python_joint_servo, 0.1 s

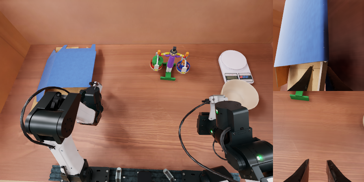R joints 15 44 44 -52 8 10, 223 -218 204, 63 1 -77, 2 -100 0, 24. L joints -5 116 31 52 -42 43, 390 339 40, 66 63 -40, 1 -54 -84, 16. Camera 49 6 752, 44 5 -90, 3 -100 -4
right.servo_j([0.263, 0.776, 0.771, -0.901, 0.140, 0.182])
right.gripper.move(0.024)
left.servo_j([-0.079, 2.025, 0.543, 0.901, -0.741, 0.746])
left.gripper.move(0.016)

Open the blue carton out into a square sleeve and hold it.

right.servo_j([0.258, 0.776, 0.784, -0.901, 0.136, 0.176])
left.servo_j([-0.080, 2.026, 0.569, 0.904, -0.713, 0.747])
